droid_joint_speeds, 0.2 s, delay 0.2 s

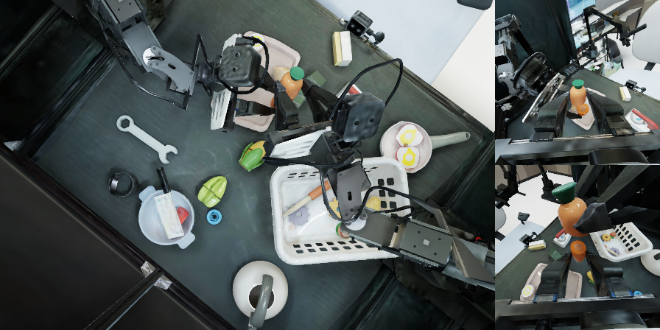R joints -20 -5 31 77 43 -100, 4 -17 208, -44 77 -47, 87 49 -1, 26. L joints 19 -4 24 95 -50 -62, -8 -4 283, -52 -81 -27, -77 58 -27, 31. Camera 159 42 757, -7 -5 -100, -62 78 0

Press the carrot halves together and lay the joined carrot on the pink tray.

[0.00, 0.00, 0.00, 0.00, 0.00, 0.00, 1.00, 0.01, 0.09, 0.15, -0.21, -0.01, 0.30, 1.00]
